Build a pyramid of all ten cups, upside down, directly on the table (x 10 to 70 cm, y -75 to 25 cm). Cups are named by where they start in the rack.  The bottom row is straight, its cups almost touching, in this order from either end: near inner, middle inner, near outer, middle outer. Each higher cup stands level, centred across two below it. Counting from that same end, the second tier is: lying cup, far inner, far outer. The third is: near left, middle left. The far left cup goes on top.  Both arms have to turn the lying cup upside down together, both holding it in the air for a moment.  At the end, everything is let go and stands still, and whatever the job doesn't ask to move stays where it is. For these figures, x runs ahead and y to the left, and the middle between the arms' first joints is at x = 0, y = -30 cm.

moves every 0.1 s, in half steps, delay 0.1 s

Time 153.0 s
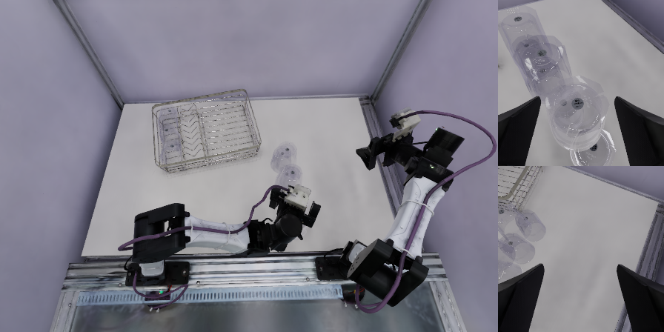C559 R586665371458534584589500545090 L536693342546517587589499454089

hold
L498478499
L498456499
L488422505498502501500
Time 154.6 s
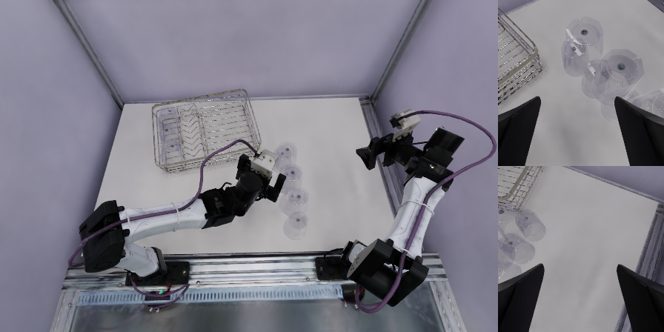C559 R586665371458534584589500545090 L508683360548534581585507447089

L448510511490520512500
L449514510490524514500
L432520519489526515500
L442512514492520512500
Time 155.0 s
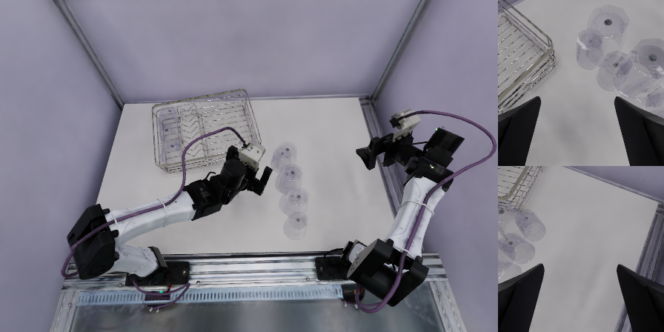C559 R586665371458534584589500545090 L500685364549539578582509444089

L448512507492522512500
L453514504490526514500
L437518516487526515500
L446510513490520512500
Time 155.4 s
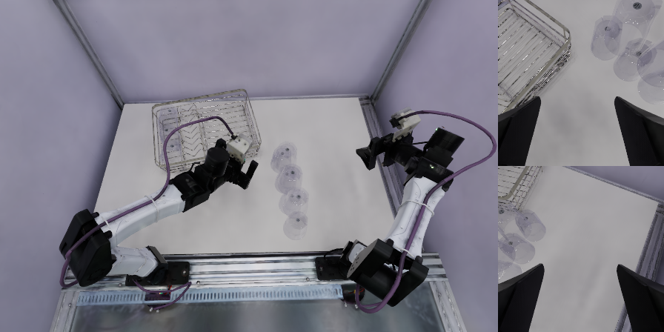C559 R586665371458534584589500545090 L487688371549547574579512440089

L453504509493524510500
L458496508493528508500
L446492521493528508500
L456484520496522505500
